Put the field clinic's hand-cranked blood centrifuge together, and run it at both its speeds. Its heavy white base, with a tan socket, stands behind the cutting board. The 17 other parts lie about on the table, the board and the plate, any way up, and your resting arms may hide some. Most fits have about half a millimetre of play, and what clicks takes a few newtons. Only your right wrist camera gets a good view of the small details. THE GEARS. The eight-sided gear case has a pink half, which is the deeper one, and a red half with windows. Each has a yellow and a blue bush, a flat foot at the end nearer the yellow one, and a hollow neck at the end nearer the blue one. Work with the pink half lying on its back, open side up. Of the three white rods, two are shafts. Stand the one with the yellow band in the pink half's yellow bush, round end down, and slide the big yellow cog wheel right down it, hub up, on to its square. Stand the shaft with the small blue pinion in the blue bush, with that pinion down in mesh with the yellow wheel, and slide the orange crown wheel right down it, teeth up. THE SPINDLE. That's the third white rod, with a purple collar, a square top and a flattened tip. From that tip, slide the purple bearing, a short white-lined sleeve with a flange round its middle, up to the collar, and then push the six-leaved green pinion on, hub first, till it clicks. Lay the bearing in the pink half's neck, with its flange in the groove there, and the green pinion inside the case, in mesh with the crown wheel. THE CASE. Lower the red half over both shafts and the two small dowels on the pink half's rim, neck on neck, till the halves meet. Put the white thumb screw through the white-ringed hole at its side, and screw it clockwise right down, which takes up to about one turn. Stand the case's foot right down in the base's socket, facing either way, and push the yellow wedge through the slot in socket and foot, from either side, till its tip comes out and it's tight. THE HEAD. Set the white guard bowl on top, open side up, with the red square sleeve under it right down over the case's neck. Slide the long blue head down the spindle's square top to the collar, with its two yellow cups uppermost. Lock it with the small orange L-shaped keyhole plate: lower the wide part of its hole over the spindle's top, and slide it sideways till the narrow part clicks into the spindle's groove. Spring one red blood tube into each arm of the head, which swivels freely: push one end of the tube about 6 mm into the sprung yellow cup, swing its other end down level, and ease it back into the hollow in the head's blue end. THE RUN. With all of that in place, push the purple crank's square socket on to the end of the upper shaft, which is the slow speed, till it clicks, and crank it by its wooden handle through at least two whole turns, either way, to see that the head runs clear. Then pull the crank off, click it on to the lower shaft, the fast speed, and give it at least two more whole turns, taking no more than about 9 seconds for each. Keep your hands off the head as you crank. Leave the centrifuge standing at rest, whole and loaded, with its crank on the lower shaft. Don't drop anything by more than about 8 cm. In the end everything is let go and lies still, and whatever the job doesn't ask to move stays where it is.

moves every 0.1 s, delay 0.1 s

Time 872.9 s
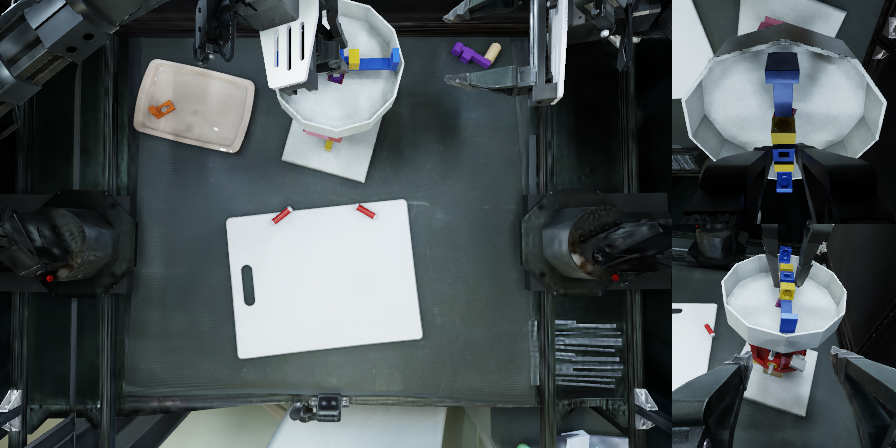C588 R533601305406534500497490599061 L504608305542591500502500400018

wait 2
L500502500
L500505500
L500507500
L500508501
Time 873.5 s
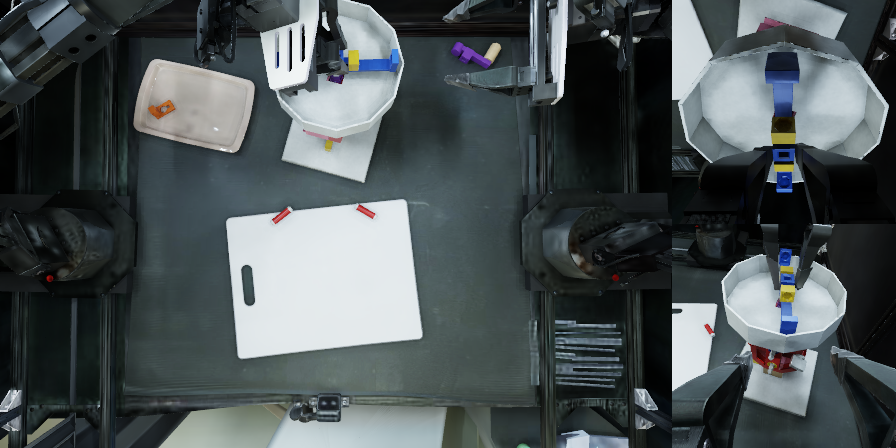C588 R533601305406534500497490599061 L504610305542591500502499400018

L500508501
L500508500
L500508501
L500506501
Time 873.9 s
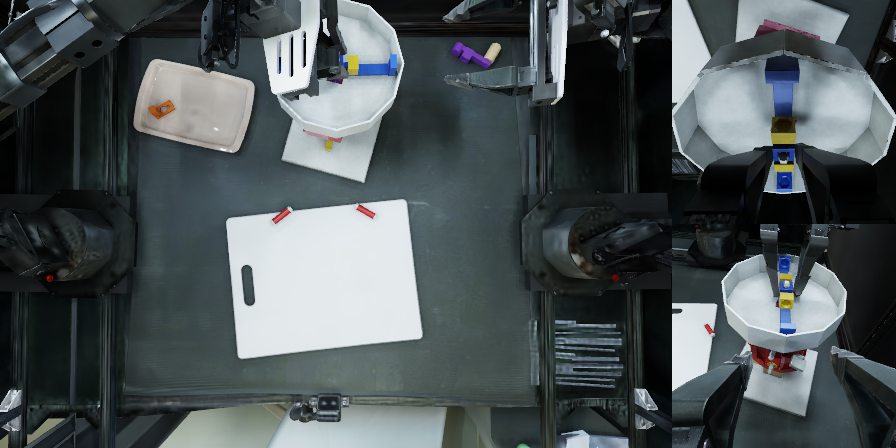C588 R533601305406534500497490599061 L504613305542591500502499400018

L500505500
L500503501
L500503500
L500503500
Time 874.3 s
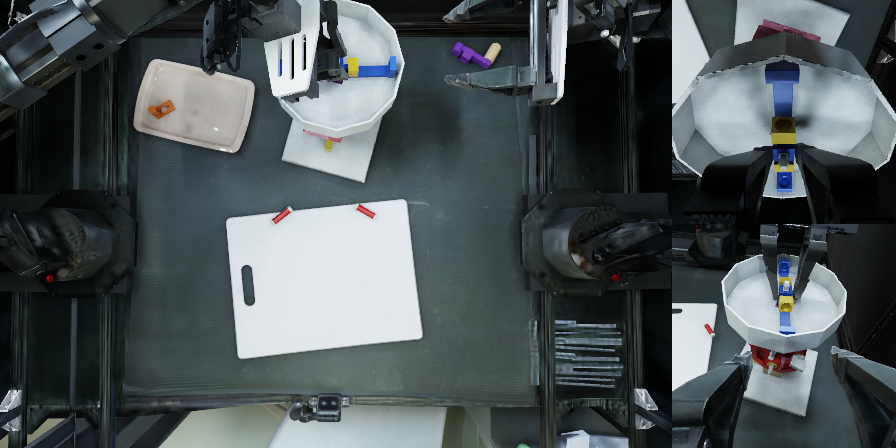C588 R533601305406534500497490599061 L504614305542591501502500400018

hold
L500503500
L500503500
L499503501
L499503500
L499502500
L500502501
L500502501
L500502501
hold
L500501500500503501490
L500501500500506501490
L500502500500511500490
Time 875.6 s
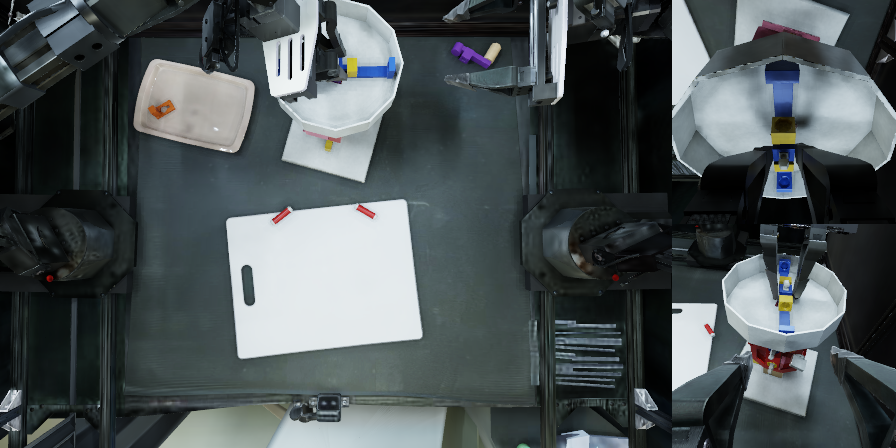C588 R533601305406534500497490599061 L504614305542591500499500400018

L501501499500516500490
L501501499500518500490
L502501499499519500490
L502500499499519500490
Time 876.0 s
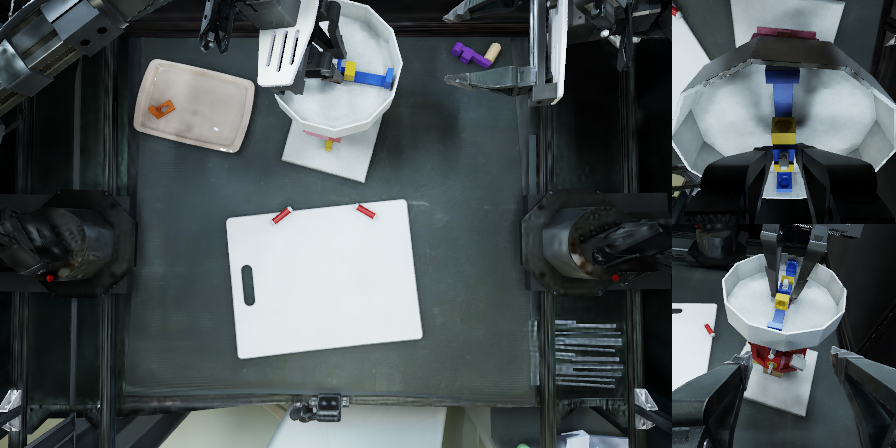C588 R533601305406534500497490599061 L503614304541591490476500403018

L501502499500519500490
L501501499500519500490
L500501499500519500490
L500501500500514500490
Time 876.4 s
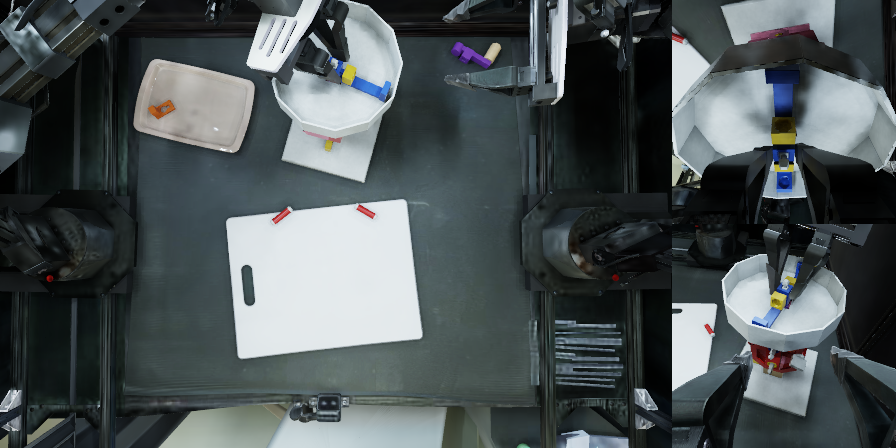C588 R533601305406534500497490599061 L503614304539590482456501410018

L501501499499509500490
L502501499500504500505
hold
L502501500
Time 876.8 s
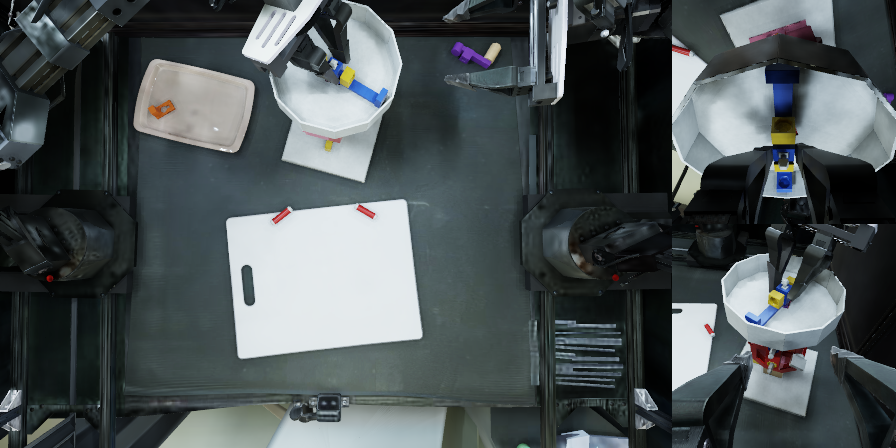C588 R533601305406534500497490599061 L503613303537590477447500415018

L502501500
L502501500
L502501500500501501516
L501501500500501501516
L501500500500500500511
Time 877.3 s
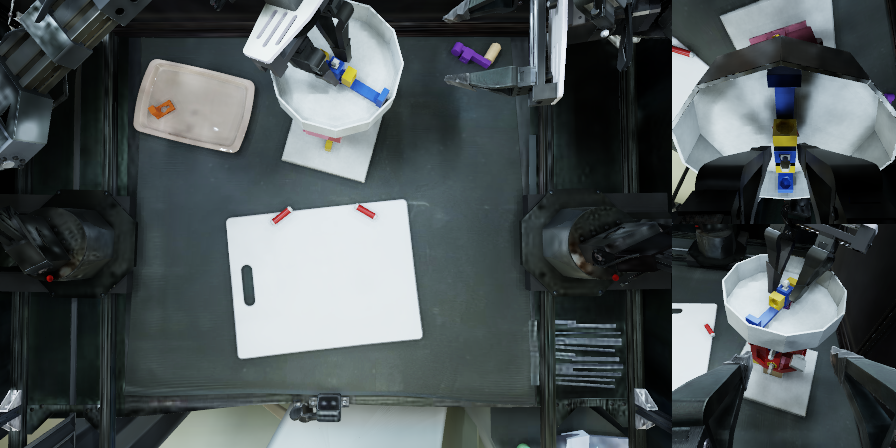C588 R533601305406534500497490599061 L503614304536590477447500415027

L502498500
L502498499
L501498500
L501498500
L500494500
L497488503
L493476504501501499500
L489469507
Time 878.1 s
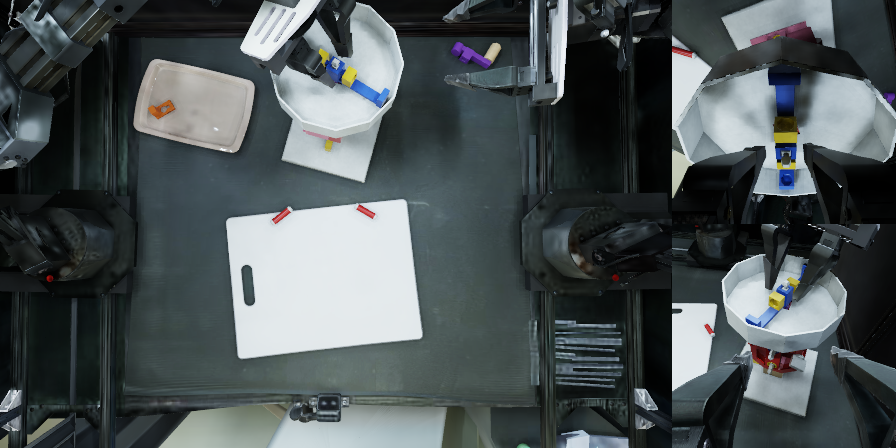C588 R533601305406534500497490599061 L502612304536591477446500416033

L487471507502505500500
L486475507504508500500
L485484504507514500500
L482490502509517500500
